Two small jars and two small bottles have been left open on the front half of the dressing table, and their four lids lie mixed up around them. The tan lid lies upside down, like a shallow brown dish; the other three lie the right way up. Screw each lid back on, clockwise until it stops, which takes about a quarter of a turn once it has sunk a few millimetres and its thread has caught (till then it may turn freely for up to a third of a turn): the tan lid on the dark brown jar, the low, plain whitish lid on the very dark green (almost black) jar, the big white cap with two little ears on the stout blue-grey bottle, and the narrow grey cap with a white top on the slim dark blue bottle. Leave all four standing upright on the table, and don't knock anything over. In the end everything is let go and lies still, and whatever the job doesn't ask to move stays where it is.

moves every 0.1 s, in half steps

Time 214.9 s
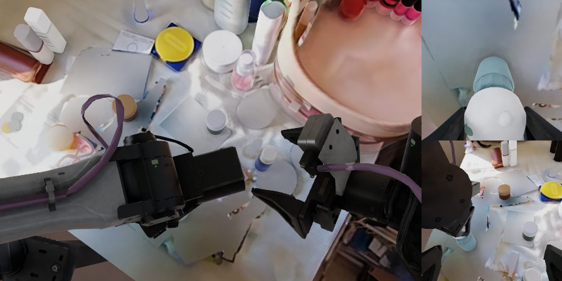C574 R523619280418544537547516587086 L489654269499600500580501560043

L499504498
L499504498
hold
L499504498
L499504496
L499504496
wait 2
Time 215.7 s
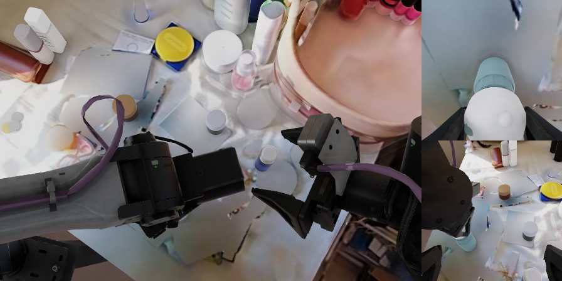C574 R523619280418544537547516587086 L489654269499600500580501560043

hold
L502504493
L503508491
L503508491
L504512492
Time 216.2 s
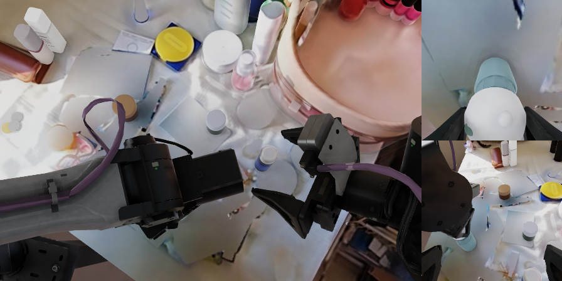C574 R523619280418544537547516587086 L489656268499600499580501560043

L505516494
L503520497
L503522497
L503518497
L501520497
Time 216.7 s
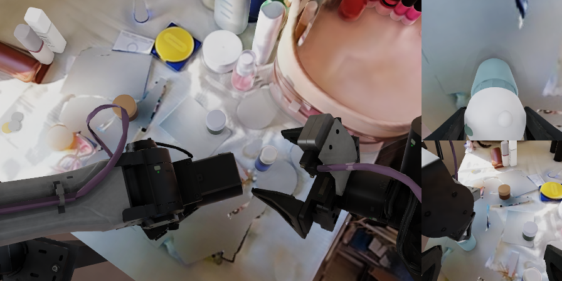C574 R523619280418544537547516587086 L489659268500600499580500560043

L501520497
L501522497
L501522497
L501520497
L500500500
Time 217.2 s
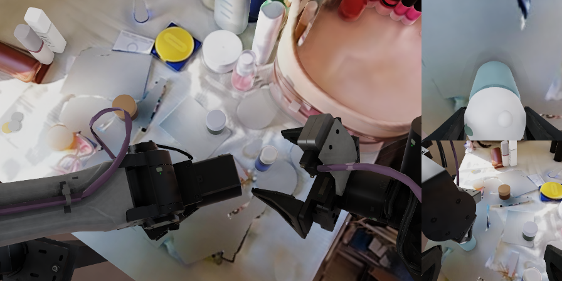C574 R523619280418544537547516587086 L489661268500600499580500560043

L500500500500500500490
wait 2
L502500499500534500490
L502500499500570500490
L503500501500600500490
L503500501502618499490
L503500501502590499514
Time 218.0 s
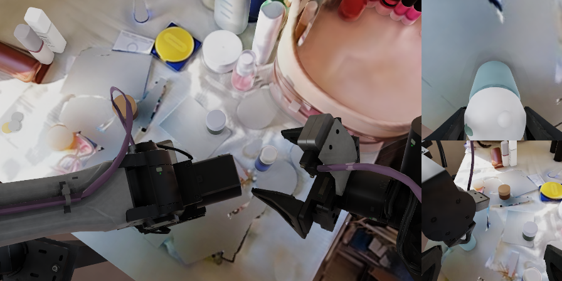C574 R523619280418544537547516587086 L489661268500600499597500524043

L503500501502558499514
L503500501500532500513
L503500501500518500500
L503500501500512500500
L503500501500508500500
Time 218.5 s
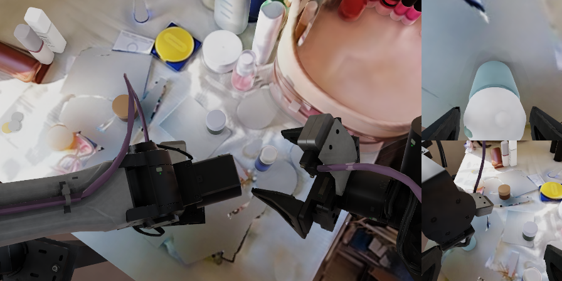C574 R523619280418544537547516587086 L489661268500600499600500507055

L503500501500506500500
hold
hold
hold
L502500499500504500460
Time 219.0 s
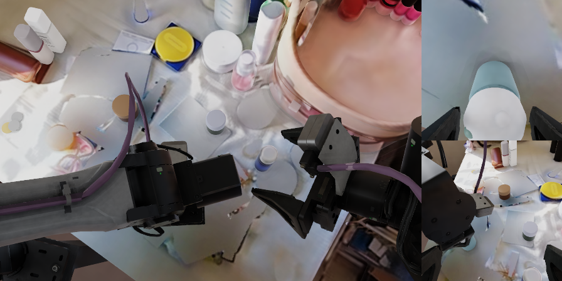C574 R523619280418544537547516587086 L489661268500600499600500505050

L504500499499502498460
L503500501501500497460
L503500501501500497460
L503498501501500497460
L503498501501534497490
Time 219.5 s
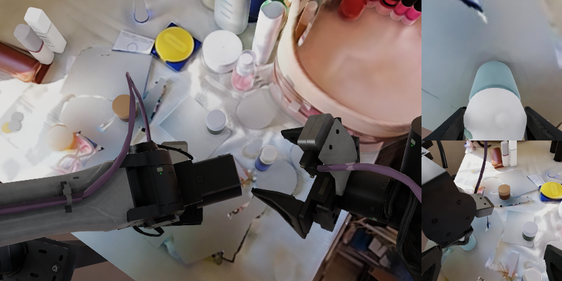C574 R523619280418544537547516587086 L489661268500600499600500504044

L503498501501570497490
L503500501501598497490
L503500501501612497490
L503500501501584497514
L503500501501554497514
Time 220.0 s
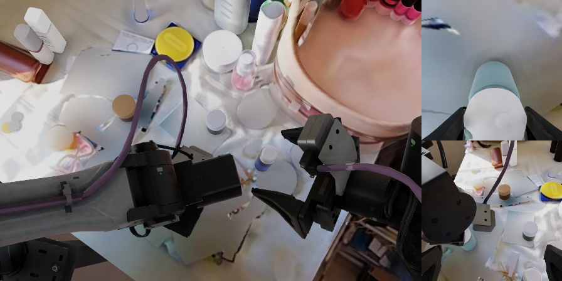C574 R523619280418544537547516587086 L489661269500600500590500456044

L503500501501528497513
L503500501501514497500
L502500499501506497500
hold
hold
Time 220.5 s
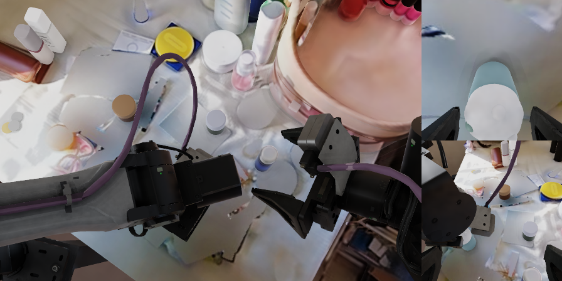C574 R523619280418544537547516587086 L489661269500600500584500446056

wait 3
L503496501
L503496501
L503496501
L503496501
L501496502
L501496502
L501496502
L501496502
L501496502
L501496502
L501496502
L501496502
hold
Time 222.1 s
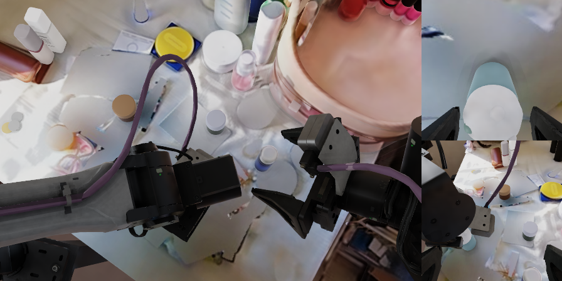C574 R523619280418544537547516587086 L490661269501600500584499446056

hold
hold
hold
hold
L500500500501500502460
L500500500501500502460
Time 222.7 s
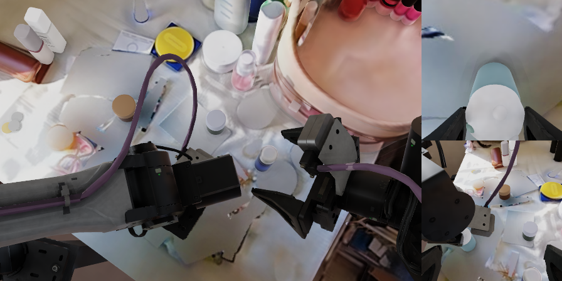C574 R523619280418544537547516587086 L490661269501600500584499446044

L500500500500500500460
L500500500500500500460
L500500500500500500460
L500500500501534502490
L500500500501570502490
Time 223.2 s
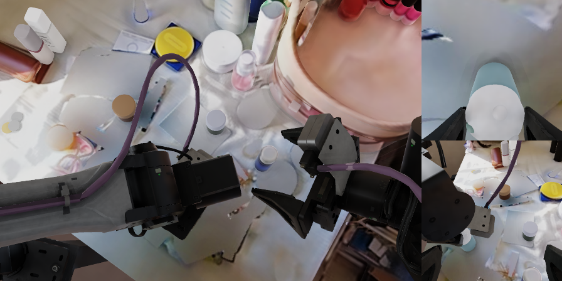C574 R523619280418544537547516587086 L490661269501600500580499440044

L500500500501598502490
L500500500501614502490
L500500500501620502490
L500500500501624502490
L500500500501626502490
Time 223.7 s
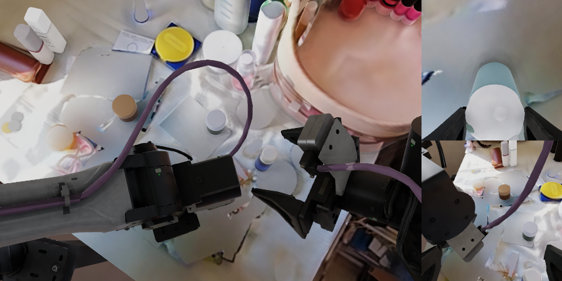C574 R523619280418544537547516587086 L490661269501600500525500403044

L500500500501626502490
L500470500500592500490
L499440498499556498490
L484406490488502475490
L469384482478464450490
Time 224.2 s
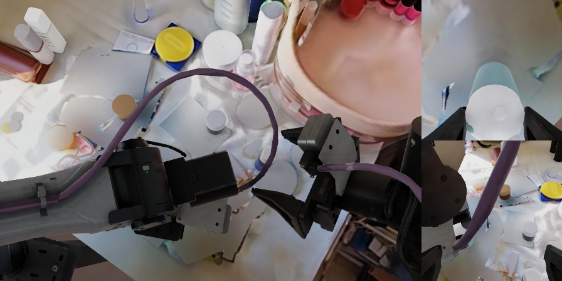C574 R523619280418544537547516587086 L489653269507600500486501401044

R480514502508494504500 L468382504456432434490
R459528502516490510500 L481396527437416428490
R439542507521484514500 L525418566424418432490
R424540511529482518500 L558430584418432434490
R419528528531486519500 L575438577429454443490
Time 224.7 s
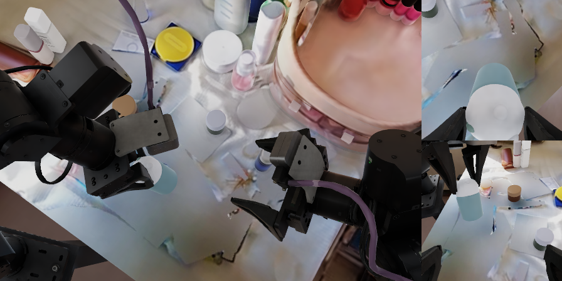C574 R515629278413538532539512591086 L482636282547587485534467412044

R416520533531490519500 L579434565446470448490
R421508542528496516500 L565440532468488458490
R428500544525502513500 L549452510480496469490
R437498545518506511500 L534466500486500477490
R442502541513508508500 L528472504490500482490
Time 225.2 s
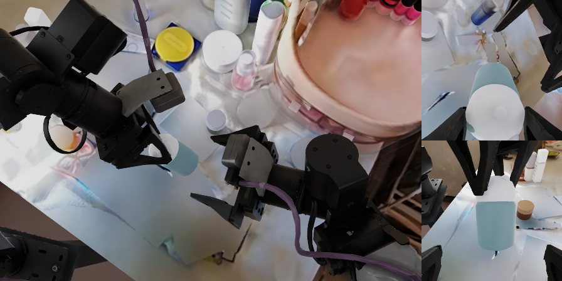C574 R501636281409530529532506595086 L488632287560576478536449422044

R447502540511508507500 L525474507493500483490
R449498539508508506500 L525476507495500485490
R463484537511508507500 L524476509495500485490
R476478531510508505500 L524478509496500487490
R489478524508508506500 L524478509496500487490
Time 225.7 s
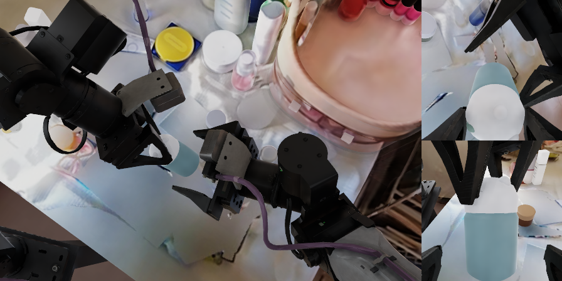C574 R494639284409529531533504594086 L488631287561576477536448423044

R490482520506506505500 L523478507496500487490
R490484516504504505500 L524478509496500487490
R490486516503504503500 L524478509496500487490
R490488514 L524478509496500487490
R490488514 L524478509496500487490
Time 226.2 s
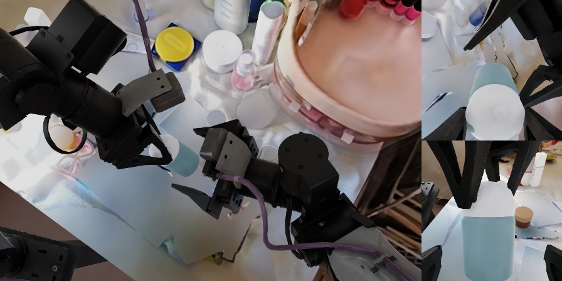C574 R494638285409528532534503594086 L488631287561575477536447423044

R490488514 L524478509496502487490
R490488514 L519480507498502486490
R490488514 L514486504497500490490
R490488514 L508492500498500492490
R492490513 L506494500
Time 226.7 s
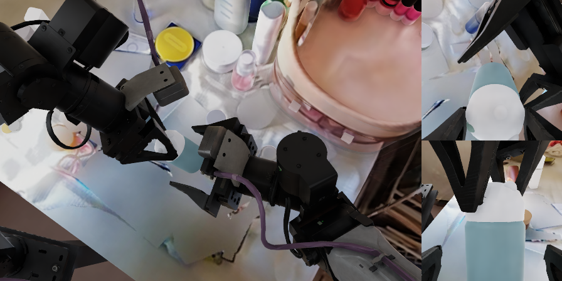C574 R493637286409527532535503594086 L490629288564573476533445423044

R494494508 L506494500
R497498505 L506494500
L504494499
L504494499
L504494499
L504496499
L504496499
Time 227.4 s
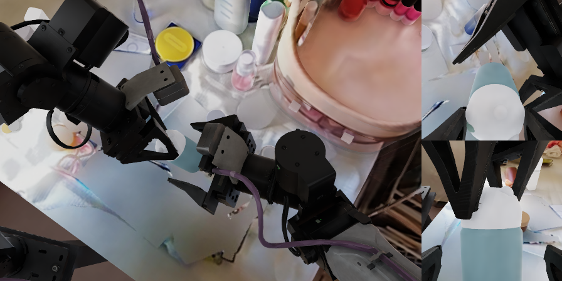C574 R493637287410527533535503594086 L491629288565572476533445423044

L504496499
L504496499
L502498499
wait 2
R500500500500500500460
R500500500500500500460 L504498499
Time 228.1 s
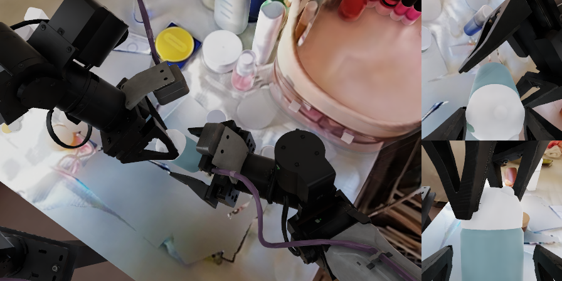C574 R493637287410527533535503594057 L491629288565572476533444423044

R502500499500500500460
R502500499500500500460
R500500500500500500460
R500500500500500500460
R500500500500500500460
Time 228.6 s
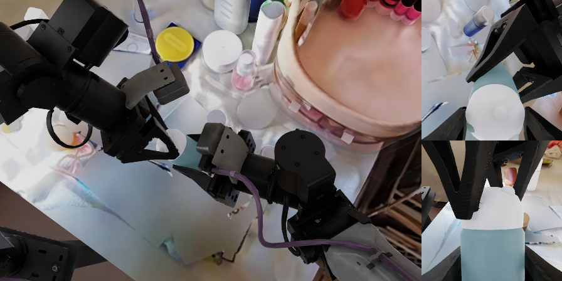C574 R493637287410527533535503593044 L491629288566571476532444424044

L501500497513514496490
L502500499524528490490
L501500497536540487490
L501500497543546484490
L501500497547550483490
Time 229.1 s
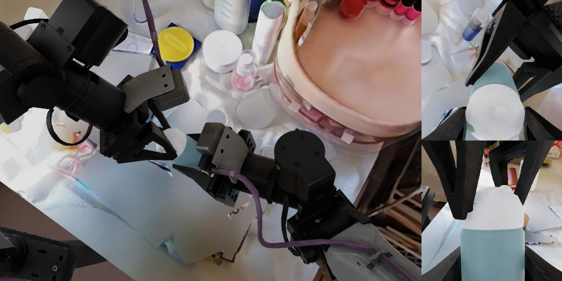C574 R493637287410527534536502593044 L491629289566571476518454413044

L501500497549554482490
L501500497551556482490
R501500496 L501500496553558481490
R501500496 L501500496553558481490
R500500494 L501500496554560479490
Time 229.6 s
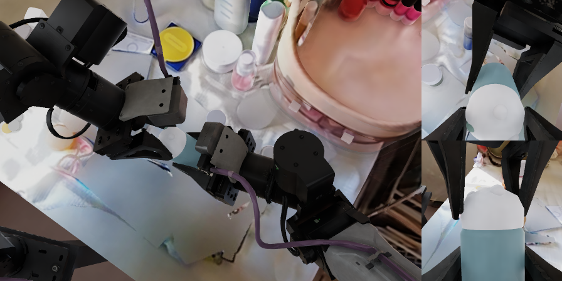C574 R493637288410527535537500593044 L491629289566571477491476403044

R500500494 L501500496556562478490
R501500491494496502490 L500500494557562480490
R501502489494496502490 L500500492557564480490
R500502487492494502490 L500500492560568479490
R500500500500500500490 L500500500500500500490
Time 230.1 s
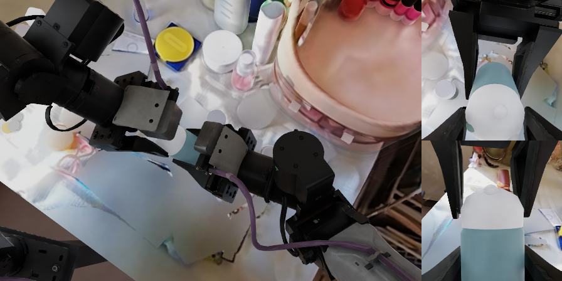C574 R493636289412526538539495592045 L491628290567570477472496404044

R500500500500500500490 L500500500500500500490
hold
hold
hold
L501500497489488504490
L501500497478476509490
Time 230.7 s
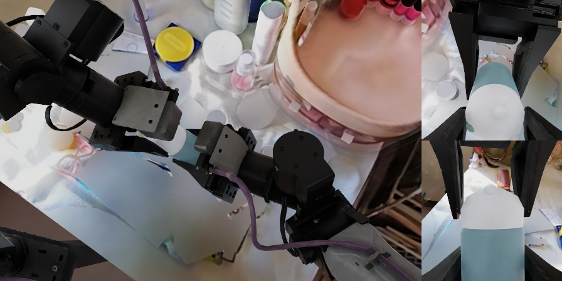C574 R493636289411526538539496592044 L491628290568570477472495404044

L500500500490490503490
L500500500508508498490
L500500500525526492490
L502500499538538488490
L499500498548548485490
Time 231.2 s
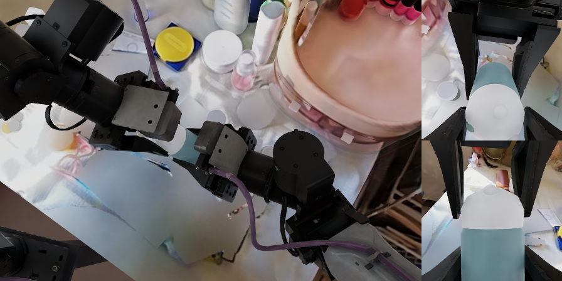C574 R493636289412526539539495592044 L491628290568570478471498404044

L499500498551554484490
R500500500500500500490 L500500500500500500490
R500500500500500500490 L500500500500500500490
hold
hold
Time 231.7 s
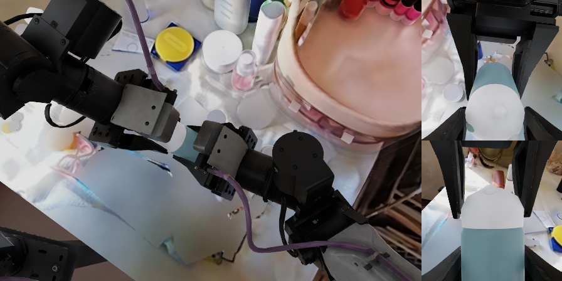C574 R493636290413526542541491591044 L491628291568570479467503406044

hold
R500500500500500500540
R500500500500500500540
R500500500502500499538
R501502502502502499507
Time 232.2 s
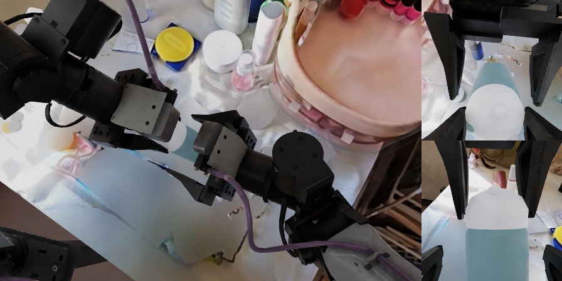C574 R493636290412526541540491591085 L491628291569569479467504406044

R501502504
R503502503
R503502503
R501502504
R527494492 L481488500502500506490
R550486480 L462476499503500510490
R596486466 L463512470512500538490
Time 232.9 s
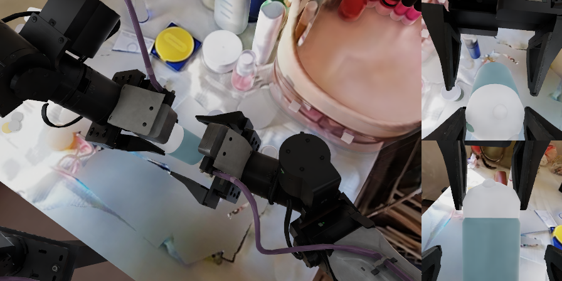C574 R497634289412525541540492591087 L490627291567571478466503406044

R629488457 L469550443524500564490
R643510461 L479588419530500583490
R641532462498494494500 L477610421531494591490
R610546463496490493500 L469622447532484588490
R580544460494486495500 L467626462533478586490
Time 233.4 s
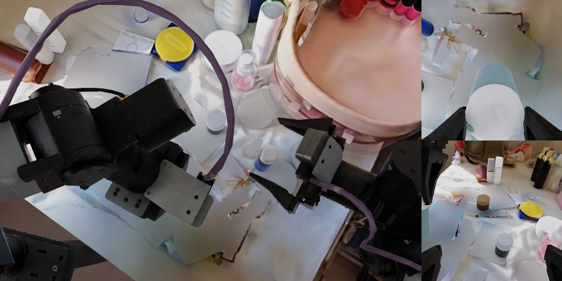C574 R524633288416524548547491588087 L492639272533593484455501411044

R534530460497484497500 L467620481531478572490
R510520465499486498500 L468608491529480558490
R498516473501490497500 L471590509524482536490
R498512480501494497500 L477578520519484521490
R502512485 L483550524516488510490
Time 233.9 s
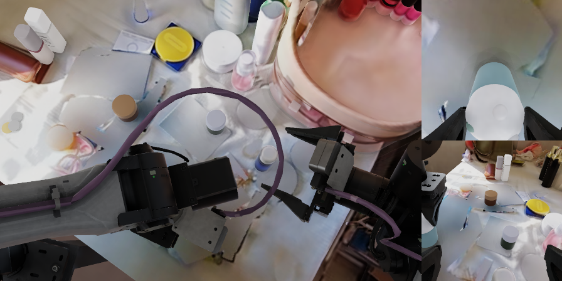C574 R528635284413524542541491591087 L489659265502600496459497409044

R502514487 L488528523513492507490
R502514487 L490516520510494505490
R503514489 L489516518510494505490
R503514489 L489516518510494505490
R503514489 L489514518510494505490
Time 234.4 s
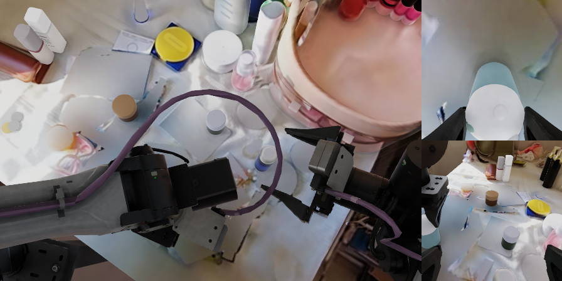C574 R528635284412524541541491591087 L489661266502600496461497408044

R503514489 L489514518510496505490
R503514489 L488516516510496505490
R503514489 L488516516510496505490
R503512491 L488516516508496506490
R502508493 L488516516508496506490
